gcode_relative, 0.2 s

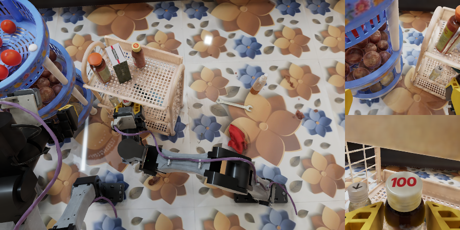R 271 168 244, 99 10 2, 10 -99 9, 36. L 179 333 424, 83 10 -56, 13 -99 2, 93. Camera -26 23 987, 33 0 -94, 0 -100 0

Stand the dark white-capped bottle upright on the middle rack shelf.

T1 G91 G1 X0.4 Y-0.4 Z-4.7 A0.0 B0.0 C0.0 S31.2
T2 G91 G1 X0.0 Y0.0 Z0.0 A0.0 B0.0 C0.0 S93.0
